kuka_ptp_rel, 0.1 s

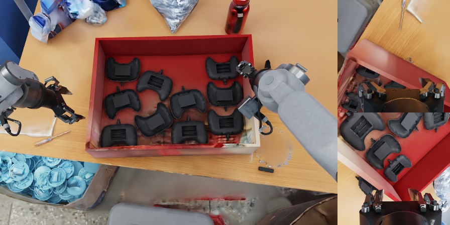R joints -92 -64 44 103 16 7 -21, 593 -210 199, 55 10 -83, 43 82 38, 54. L joints 76 49 -27 -110 86 -23 -37, 434 279 172, 23 -31 -92, 79 62 -1, 88. Camera 117 -37 1135, 33 4 -94, 13 -99 0

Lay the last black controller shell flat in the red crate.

R: PTP_REL {A1 0.05, A2 0.17, A3 -0.05, A4 0.08, A5 -0.22, A6 0.19, A7 0.14}
R: GRIP(43.9)
L: PTP_REL {A1 -0.06, A2 -0.02, A3 0.05, A4 -0.04, A5 0.03, A6 0.00, A7 -0.01}
L: GRIP(87.8)
